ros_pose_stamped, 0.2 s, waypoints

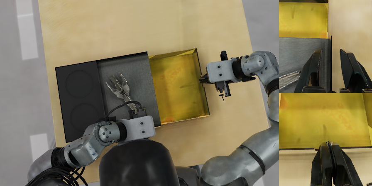R 245 -211 61, 4 69 -72, 100 -4 1, 0. L 147 -37 82, -3 -72 -69, -100 5 -1, 25. Camera 110 0 968, 15 -3 -99, -21 -98 0
right_pose: {position: {x: 0.2454, y: -0.2115, z: 0.0606}, orientation: {x: -0.668, y: -0.643, z: -0.274, w: 0.256}}
right_gripper: {position: 0.0000}
left_pose: {position: {x: 0.1470, y: -0.0373, z: 0.0818}, orientation: {x: 0.632, y: -0.668, z: 0.275, w: 0.281}}
left_gripper: {position: 0.0245}

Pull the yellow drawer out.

right_pose: {position: {x: 0.2356, y: -0.2153, z: 0.1051}, orientation: {x: -0.666, y: -0.646, z: -0.271, w: 0.258}}
left_pose: {position: {x: 0.1481, y: -0.0341, z: 0.0837}, orientation: {x: 0.638, y: -0.665, z: 0.271, w: 0.276}}
left_gripper: {position: 0.0257}
